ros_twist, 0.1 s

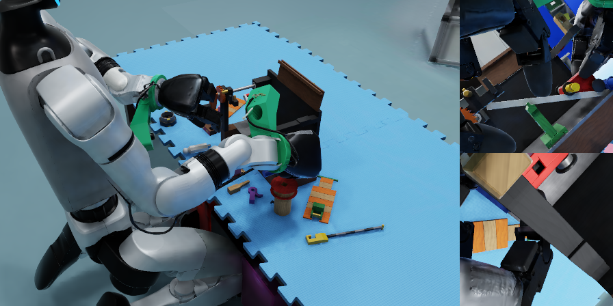R 378 -119 95, 17 69 -70, 98 -19 6, 22, tips 7 71 125, 3 102 118, -42 46 51. L 277 1 118, 59 -5 -80, -25 94 -25, 41, tips -7 -64 130, -8 -112 125, -46 -48 60. Camera -94 -681 655, 41 67 -62, 85 -53 0

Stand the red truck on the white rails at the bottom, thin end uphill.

right_twist: {linear: {x: -0.012, y: -0.026, z: 0.019}, angular: {x: 0.03, y: 0.03, z: -0.02}}
right_gripper: {position: 0.030}
right_thumb: {thumb_x: 0.000, thumb_y: 0.000, thumb_z: 0.000}
right_index: {index_x: 0.000, index_y: 0.000, index_z: 0.000}
right_middle: {middle_x: 0.000, middle_y: 0.000, middle_z: 0.000}
left_twist: {linear: {x: -0.029, y: 0.035, z: -0.082}, angular: {x: 0.32, y: -0.05, z: -0.53}}
left_gripper: {position: 0.032}
left_thumb: {thumb_x: 0.000, thumb_y: 0.000, thumb_z: 0.000}
left_index: {index_x: 0.000, index_y: 0.000, index_z: 0.000}
left_middle: {middle_x: 0.000, middle_y: 0.000, middle_z: 0.000}
